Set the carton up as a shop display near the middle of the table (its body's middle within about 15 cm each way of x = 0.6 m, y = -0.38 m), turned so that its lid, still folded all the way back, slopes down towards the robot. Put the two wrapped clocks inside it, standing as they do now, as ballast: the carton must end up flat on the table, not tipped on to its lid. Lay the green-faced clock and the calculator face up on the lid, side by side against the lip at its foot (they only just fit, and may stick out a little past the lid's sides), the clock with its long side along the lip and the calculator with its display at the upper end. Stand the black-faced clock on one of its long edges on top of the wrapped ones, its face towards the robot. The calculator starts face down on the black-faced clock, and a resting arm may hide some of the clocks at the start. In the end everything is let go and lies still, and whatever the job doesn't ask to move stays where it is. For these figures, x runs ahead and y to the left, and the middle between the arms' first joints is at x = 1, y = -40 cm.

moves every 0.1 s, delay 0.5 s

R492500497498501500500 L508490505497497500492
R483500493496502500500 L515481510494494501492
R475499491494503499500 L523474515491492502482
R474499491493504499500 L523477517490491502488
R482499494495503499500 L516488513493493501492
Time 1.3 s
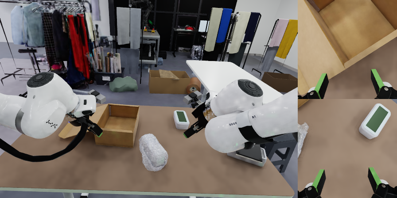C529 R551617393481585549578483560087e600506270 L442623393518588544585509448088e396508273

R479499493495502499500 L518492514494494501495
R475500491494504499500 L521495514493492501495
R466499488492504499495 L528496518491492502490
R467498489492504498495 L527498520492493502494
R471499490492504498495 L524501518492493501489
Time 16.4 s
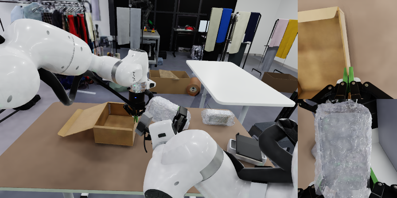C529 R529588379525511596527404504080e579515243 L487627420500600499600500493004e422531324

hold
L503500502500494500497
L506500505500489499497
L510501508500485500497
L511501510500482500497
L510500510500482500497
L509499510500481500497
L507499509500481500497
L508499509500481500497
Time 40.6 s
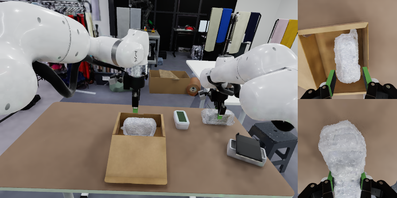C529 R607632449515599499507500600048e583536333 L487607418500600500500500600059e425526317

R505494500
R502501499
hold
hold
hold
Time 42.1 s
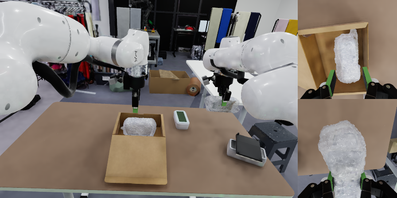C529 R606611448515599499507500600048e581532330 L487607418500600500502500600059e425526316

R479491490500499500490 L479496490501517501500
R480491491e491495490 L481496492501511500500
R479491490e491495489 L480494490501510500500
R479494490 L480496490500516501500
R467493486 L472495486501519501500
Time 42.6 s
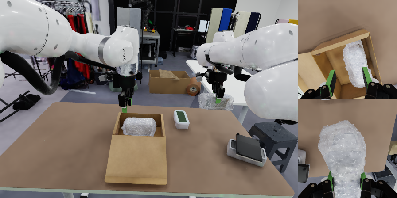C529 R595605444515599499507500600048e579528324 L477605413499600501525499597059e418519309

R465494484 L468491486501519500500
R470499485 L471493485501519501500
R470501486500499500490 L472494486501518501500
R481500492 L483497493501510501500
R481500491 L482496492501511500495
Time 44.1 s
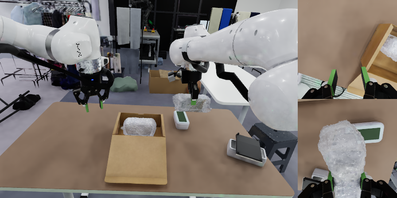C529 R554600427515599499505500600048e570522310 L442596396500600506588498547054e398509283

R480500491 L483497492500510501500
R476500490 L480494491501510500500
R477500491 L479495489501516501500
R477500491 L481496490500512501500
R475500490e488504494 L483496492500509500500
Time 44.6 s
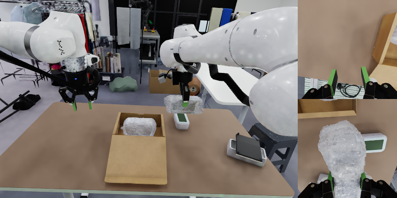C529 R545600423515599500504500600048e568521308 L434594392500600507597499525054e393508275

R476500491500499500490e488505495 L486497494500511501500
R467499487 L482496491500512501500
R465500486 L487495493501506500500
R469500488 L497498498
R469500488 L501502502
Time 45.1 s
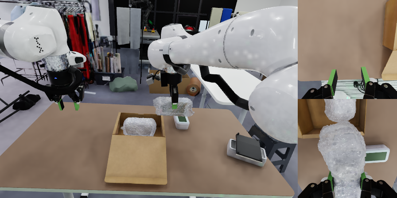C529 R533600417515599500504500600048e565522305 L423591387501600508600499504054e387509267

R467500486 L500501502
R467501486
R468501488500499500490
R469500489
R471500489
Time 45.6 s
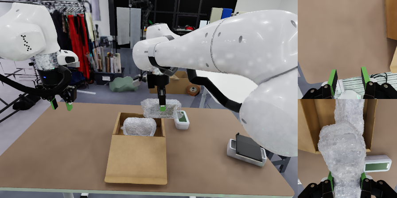C529 R517600411515599500502500600048e560524303 L418590384501600509600499492054e384510263

R475505490e485510497
R478511491e486510496
R487525496
R494533499
R499535501
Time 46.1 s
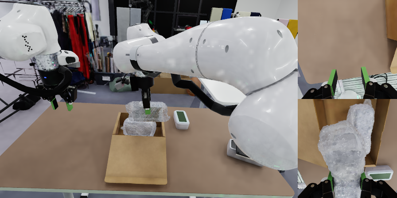C529 R501600404515599500501499600048e554527302 L418590385501600509600500492054e384510264

R498535500
R497535500
R499536501
R499532501
R498527500
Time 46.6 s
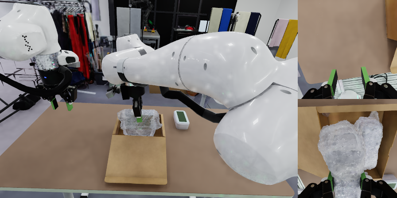C529 R494610401516599500501500600048e549531301 L418590385501600509600500492054e384510264

R499520500e492508498
R499517501e492507498
R499508501500499501514
R499503500500499501508
R500500500500500501508
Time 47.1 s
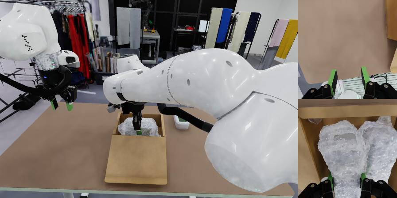C529 R494627401516599500501500600048e545534301 L418590385501600509600500492054e384510264

hold
hold
hold
hold
hold
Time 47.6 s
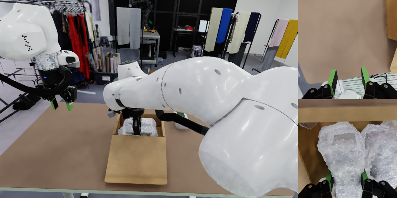C529 R494632401515599500500500600054e543536300 L418590385501600509600500492054e384510264

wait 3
R500485500
R500470500
R500461499
R501471499
R502481500
R502484501
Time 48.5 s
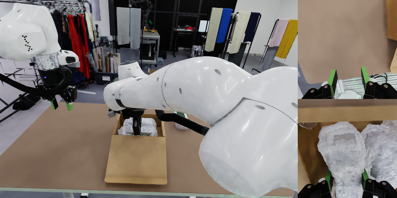C529 R493632401515599500501499600055e544536300 L418590385501600509600500492054e384510264

R501481500
R501484500
R501489500
R501491501
R501491501
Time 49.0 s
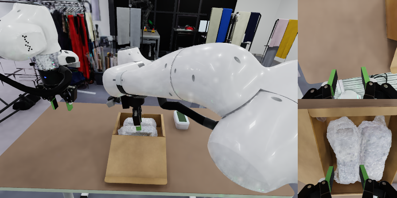C529 R493618401514599500501499600056e547533300 L418590385501600509600500492054e384510264

R502491500
R502492500
R502492500e498502499
R501494500
R500498500
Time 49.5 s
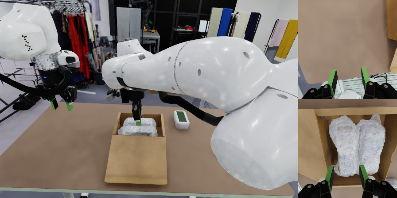C529 R493612401514599500501499600056e548532299 L418590385501600509600500492054e384510264

hold
hold
hold
hold
hold
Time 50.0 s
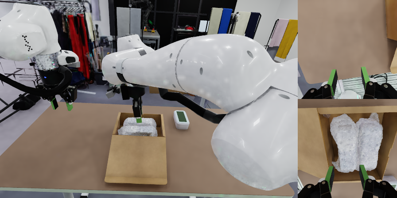C529 R493609401514599500501500600056e548531299 L418590385501600509600500492054e384510264

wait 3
R501498500e500500500
R504494498501502499500e501498497
R507488496503505497500e502495492
R511482493505507496500e504491487
R516476491506509495500e507487483
R522472491507511495500e510485480
R526469490508513494500e512483478
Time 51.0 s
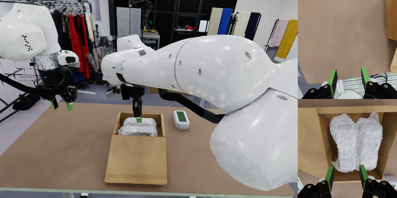C529 R494608401515599501502499600056e548531298 L418590385501600509600500492054e384510264

R529468488509515494500e515482476
R534468486510516495500e519481475
R539469486510517495500e523479476
R543473486510519496500e526480479
R546477487509520496500e528481483
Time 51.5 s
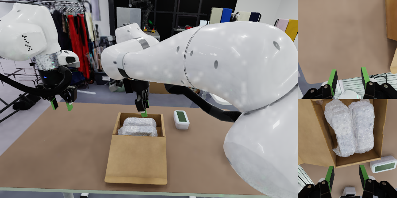C529 R501597398523597507517489598056e550527292 L418590385501600509600500492054e384510264

R549483487509521496500e531482486
R551491487508521495500e533483492
R551501489507520494500e534485497
R551510490507520493500e533487502
R550518492506520492500e532490507
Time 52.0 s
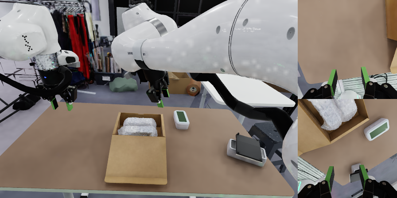C529 R523579392537592515549468581056e562517281 L418590385501600509600500492054e384510264

R548526492506518491500e530492512
R545532492506517490500e526494517
R542538492506515488500e522497520
R538541491505513486500e516500523
R536542492506510485500e512502525
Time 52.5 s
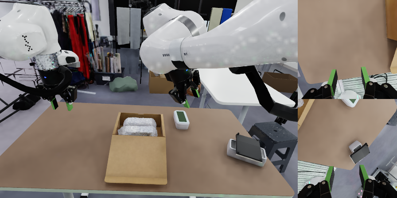C529 R547578387550586510569453555056e575510278 L418590385501600509600500492054e384510264

R532542491506508484500e508504525
R530540491507506484500e503505524
R527537491507504484500e499506523
R525534492508501485500e496506520
R521530492508500485500e493507517
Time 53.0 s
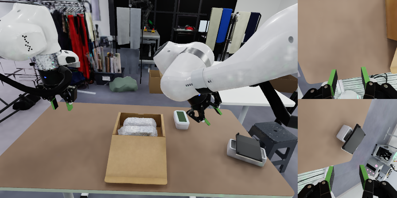C529 R572597382571571500568432526056e586509288 L418590385501600509600500492054e384510264

R519525493507499487500e491507515
R516521495506498489500e491507513
R513517496506497491500e492506510
R511512496505497492500e493505508
R507509497503498494500e494504506
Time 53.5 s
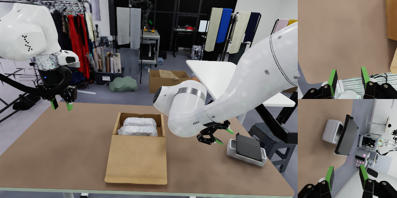C529 R585613377586550501550414512056e587511298 L418590385501600509600500492054e384510264

R503507499502498496500e495503505
R500504500e497502502
R500503500
R500503499
R500503499
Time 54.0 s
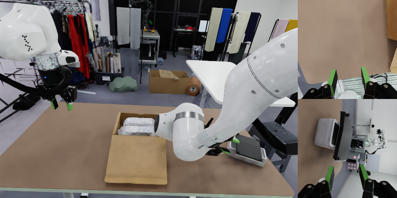C529 R593620374594534507534406504056e584514303 L418590385501600509600500492054e384510264

R499503499
R499503499
R500502500
hold
hold
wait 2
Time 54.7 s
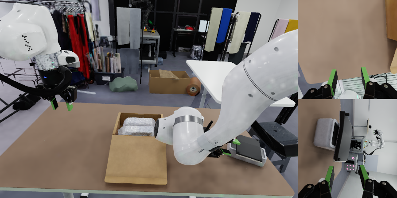C529 R593621374594532509532405503056e583514304 L418590385501600509600500492054e384510264

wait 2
R503507501
R506515502
R513520503500501500494
R518518504500501500494
R521512504500500501495
R521509503
R517505501
R514503501
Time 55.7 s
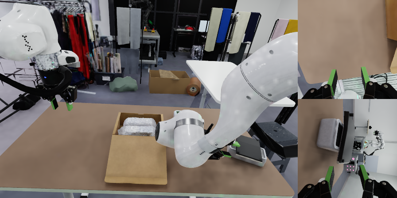C529 R595626374594532509532405503055e583515306 L418590385501600509600500492054e384510264

R506501501500500500480
R502500500500500500480
R499499500500500500483
R499499500500500500493
hold
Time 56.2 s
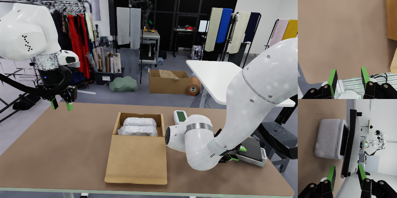C529 R606632376594532509532405503049e585516309 L418590385501600509600500492054e384510264

hold
hold
hold
hold
hold
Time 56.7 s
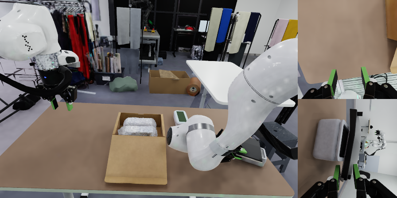C529 R606632376594532509532405503030e585516309 L418590385501600509600500492054e384510264

hold
R500498500500500500492
R500497500500500500492
R500496500500500500479
R500496499500500500485
R500496499500500500479
R500498500500500500480
R500499500500500500480
R500499500500500500480
R500488500
R500477500
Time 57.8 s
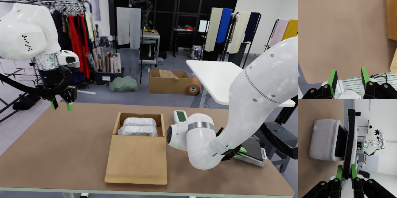C529 R606629376594532508532405503020e585515307 L418590385501600509600500492054e384510264

R501465500
R501464498
R501468499
R501472499
R501486499
R501496500
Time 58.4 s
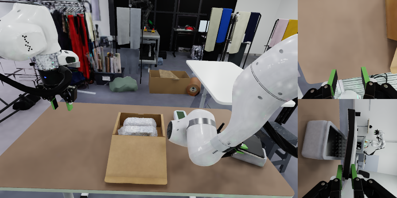C529 R606621376594532508532405503020e586513302 L418590385501600509600500492054e384510264

R501503500
hold
hold
hold
R494497503499499505490 L506500502500500495500
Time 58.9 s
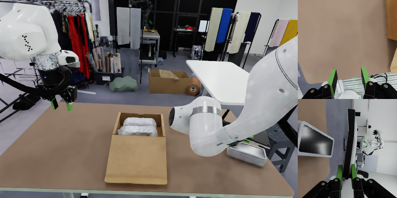C529 R606610376594532508532405503020e588509293 L418590385501600509600500492054e384510264

R487495505498499510490 L512500504501499490500
R480490506496499516490 L517499507502498484500
R478490506495500518490 L519499507502498481500
R477491507495500519490 L522499506502498480495
R477491507495499518490 L521499506503498480495
R475491507496499519490 L523499507503498480500
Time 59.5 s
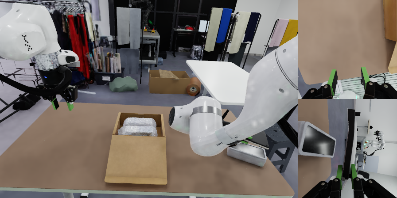C529 R604610377593536509536407504020e589509292 L420590385505599509600495493054e384510264

R475491506496499519490 L521498507503498480500
R476490507495499519490 L521498507503498480500
R476491507495499519490 L522497507503498480500
R475491507495499520490 L522498507503498479500
R475490507495499519490 L521497508503498480500
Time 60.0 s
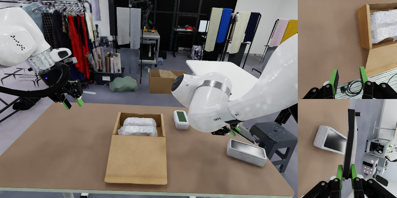C529 R592605381576565506564424511020e592507282 L430589389537592513593463497049e380511264

R475490507495499519490 L521497508503498480500
R474490508496499519490 L521497507503498480500
R474491508496499520490 L520497508503497480500
R474491508495498519490 L520498508503497480500
R474490508495498519490 L521497508503497480500
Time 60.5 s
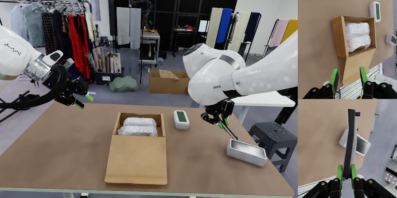C529 R578600385546589501587454518020e594506279 L442588394569570519571430498049e373512268

R474490508495499519490 L520497509503497480500
R474489507495499520490 L520498509503497480500
R474489507495499520490 L520498509503498480500
R473489508496499519490 L520498510503497480500
R473489508495498519490 L519497510503497480500
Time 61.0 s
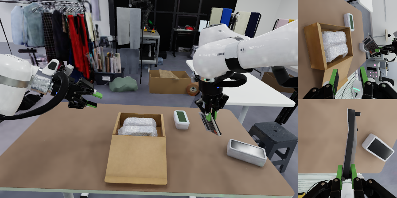C529 R565595389513599495597488522020e596506280 L453586397588541525542409498049e369513275

R474489508495498519490 L519498510503497480500
R475488509495499520490 L519499509503497481500
R475488509496499519490 L518500509502497483500
R484493504498499511490 L512499506502498489500e529499519
R484493505497499511490 L510498506502498489500
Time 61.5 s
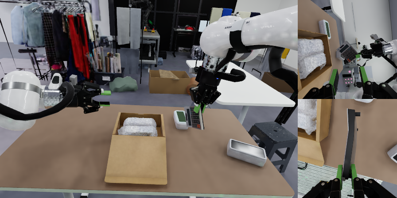C529 R551589393479597488594524524020e596507286 L464584401595506530507400495049e372514287

R489495503498500508490 L504498505501498491500
R485492506497499513490 L507503504501498490500
R480490507497499516490 L508500505501499489500
R473487508495499520490 L508500504500499492500
R475489510495499519490 L502502502
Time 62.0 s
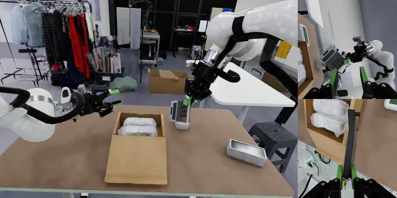C529 R540585396454587481584549523020e596508292 L472582405592479533481402492049e382514300

R475487509496498520490
R475486509496499520490
R476487508496499519490
R477489508496499518490
R485492506497499511490
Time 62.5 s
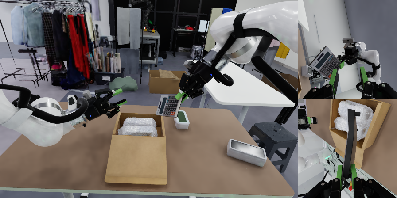C529 R531581399434572476569570520020e596510298 L475582406588466534468406490049e371521310

R488492505498499510490
R487491504498500510490
R486493505498500510490
R490497505498499508490
R494495503499499505490
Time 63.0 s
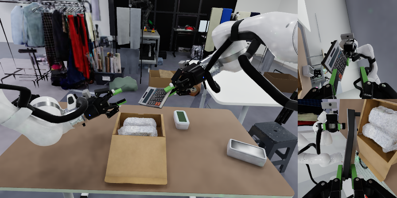C529 R519575403416545470542589516020e595514308 L475582406588467534468406491049e373520309

R496495502499500504490
R495495502499500504490
R492495502499500506490
R493497503499500506490
R494497503499500505490
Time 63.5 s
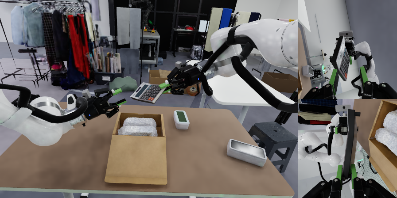C529 R514572404410531468528595513020e594516313 L475582406588467535468406491049e372520309

R497497502499500503490
R498498502
hold
hold
hold
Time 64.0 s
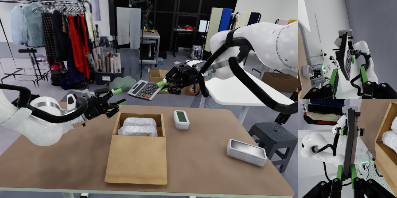C529 R511570405408523468520597512020e594518315 L475582406588467535468406491049e372520309

hold
hold
hold
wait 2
L505502503503500498500
L509503505505500496500
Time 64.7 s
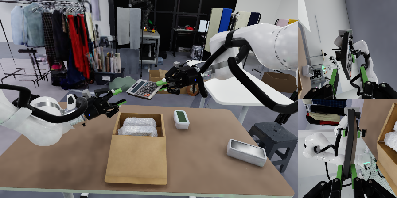C529 R510570406408522468519598511020e594518316 L475582406588467535468406491049e372521309

L514504507504501495500
L513502508503501497500
L510499506
L509499504
L507499503
L508498504
L508497504
L507497504
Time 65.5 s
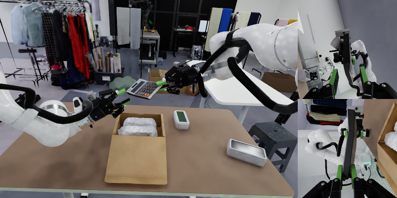C529 R510570406408522468519598511020e594518316 L481582409586460532462409485049e368527318

L507498503e498504504
L508498503e499504505
L505499503
L501500502501500500460
L501501501501500500460
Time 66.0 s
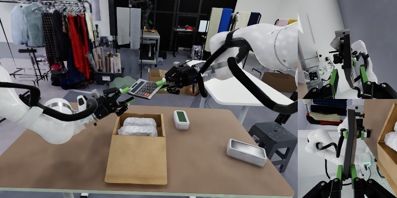C529 R510570406408522468519598511020e594518316 L484581410586460532463409485049e369528319

L501501501500500500460
L501501500500500500466
L500500500500500500477
L500500500500500500484
L500500500500500500484
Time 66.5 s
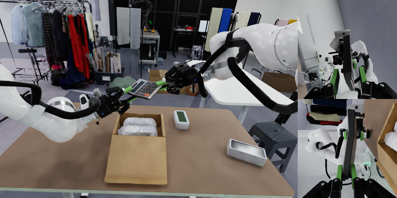C529 R510570406408522468519598511020e594518316 L486580411586459532462409485039e368529320

L500500500500500500484
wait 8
R500500500500500500525
R500500500500500500525
R500500500500500500525
R501500500500500500516
R501500500500500500507
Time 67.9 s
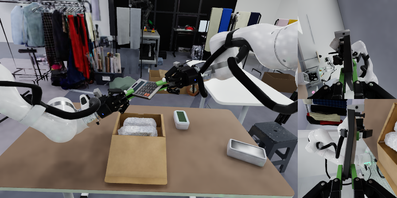C529 R510570406408522468519598511020e594518316 L486581411585459532462409484017e368529321

hold
hold
hold
hold
hold
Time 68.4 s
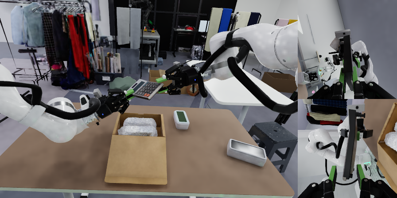C529 R510570406408521468519598511045e594518316 L486581410586459532462409485017e368529321

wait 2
R509498503
R518496506
R530493510
R533493512
R527501506502498497500 L497506494502502503490
R520509499505496494500 L493511488504505505490
R519515494507494492505 L488518481507508507490
R525517494508494491505 L485519479508509508490
R531518494509494490507 L486521477508509509490
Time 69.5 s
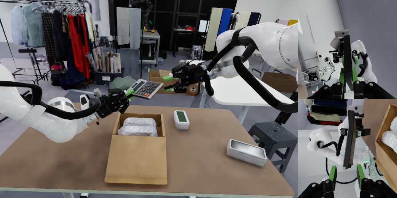C529 R521567409408521468519598511045e596519316 L486581411586459532462409485017e368529320

R530518493509494490500 L486520476508509509490
R528518492509494490506 L487521476508510509490
R528519493509494490500 L485522477508510509490e494501496
R529520493509494490506 L485521477508509509490e494500496
R529519493508494490500 L485520477508509509490
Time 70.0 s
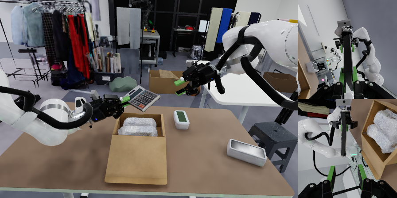C529 R534575407415538463530592526050e598519317 L481589402593468517472407477017e367528319

R529519493508494490505 L486521476508509509490
R529519494509494490500 L486521476508510509490
R528519493509494490506 L486521477508509509490
R529519493509494491500 L485522477508509509490
R529520493509494491506 L485521477508509509490
